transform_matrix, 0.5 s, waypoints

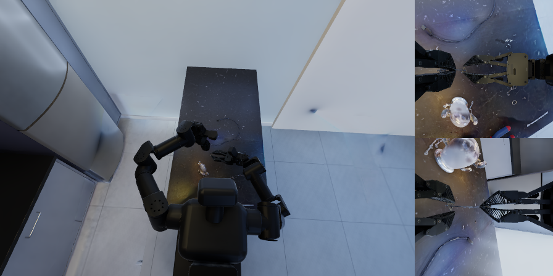R 463 11 56, 31 84 -44, 94 -35 0, 19. L 475 48 123, -12 -32 -94, -94 34 0, 1. Camera -88 28 1307, 48 2 -88, 6 -100 1
right matrix: 0.154 0.938 0.312 0.463 0.414 -0.348 0.841 0.011 0.897 0.000 -0.442 0.056; gripper: 0.019
left matrix: -0.323 -0.939 -0.116 0.475 -0.882 0.343 -0.323 0.048 0.344 -0.002 -0.939 0.123; gripper: 0.001

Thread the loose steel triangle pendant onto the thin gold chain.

right matrix: 0.154 0.937 0.312 0.463 0.415 -0.348 0.841 0.010 0.897 0.000 -0.442 0.056; gripper: 0.015
left matrix: -0.323 -0.939 -0.118 0.473 -0.881 0.344 -0.324 0.046 0.344 -0.001 -0.939 0.117; gripper: 0.000
